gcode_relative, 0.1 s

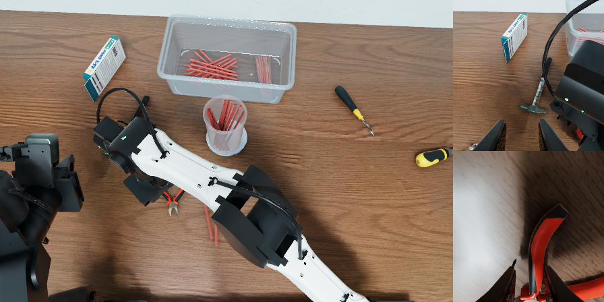R 269 155 25, -1 -1 -100, 72 -69 0, 22. L 247 286 233, 87 2 -48, 2 -100 0, 23. Camera 1 -2 858, 40 1 -91, 4 -100 0

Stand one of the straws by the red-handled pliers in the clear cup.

T1 G91 G1 X-1.5 Y-9.4 Z8.1 A0.7 B-1.3 C-2.8 S23.3
T2 G91 G1 X0.0 Y0.0 Z0.0 A0.0 B0.0 C0.0 S24.2
